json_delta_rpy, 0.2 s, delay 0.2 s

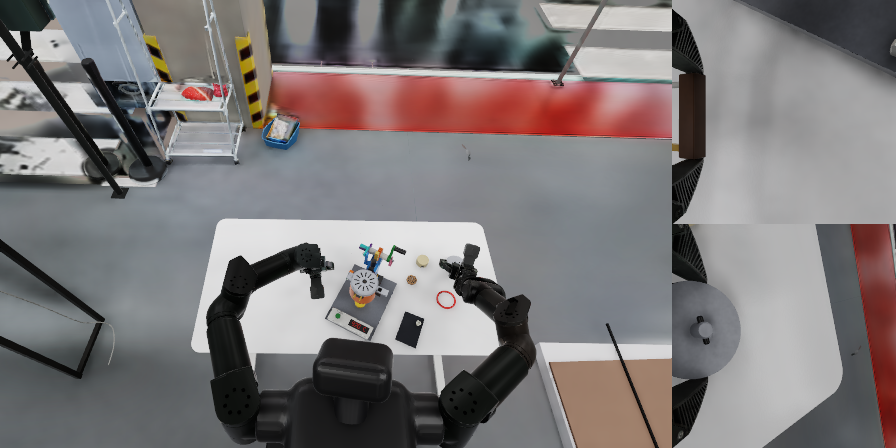R 637 -468 32, 69 -17 -71, -27 -96 -3, 84. L 588 99 43, 35 -3 -94, -11 99 -7, 74. Camera -109 45 1399, 56 -1 -83, 2 -100 2

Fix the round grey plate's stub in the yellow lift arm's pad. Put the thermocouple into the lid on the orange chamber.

{"right": {"position": {"x": -21.0, "y": 18.9, "z": -1.6}, "rotation": {"roll": 3.5, "pitch": 3.9, "yaw": 1.5}, "grip": 0.44}, "left": {"position": {"x": -3.1, "y": -4.4, "z": 11.1}, "rotation": {"roll": -4.4, "pitch": 0.9, "yaw": 3.4}, "grip": 0.34}}
